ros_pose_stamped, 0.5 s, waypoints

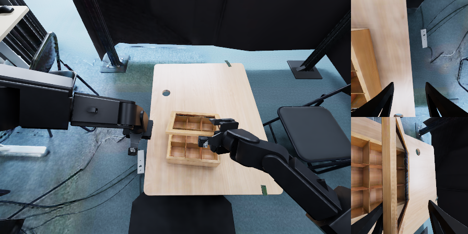R 463 -93 230, 67 39 -63, 70 -6 71, 62. L 470 172 138, 1 1 -100, 6 100 1, 45. Base. Camera 219 27 735, 50 1 -87, 1 -100 -1
right_pose: {position: {x: 0.4628, y: -0.0928, z: 0.2295}, orientation: {x: 0.601, y: 0.672, z: 0.411, w: 0.132}}
right_gripper: {position: 0.0615}
left_pose: {position: {x: 0.4701, y: 0.1719, z: 0.1376}, orientation: {x: 0.032, y: 0.999, z: 0.006, w: 0.007}}
left_gripper: {position: 0.0454}
base: {forward: 0.0000, left: 0.0000, turn_left: 0.000}

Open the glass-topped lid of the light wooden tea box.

right_pose: {position: {x: 0.4294, y: -0.0925, z: 0.1770}, orientation: {x: 0.578, y: 0.673, z: 0.433, w: 0.160}}
right_gripper: {position: 0.0702}
left_pose: {position: {x: 0.4675, y: 0.1408, z: 0.1402}, orientation: {x: 0.030, y: 0.999, z: 0.007, w: 0.008}}
left_gripper: {position: 0.0463}
base: {forward: 0.0000, left: -0.0001, turn_left: 0.000}
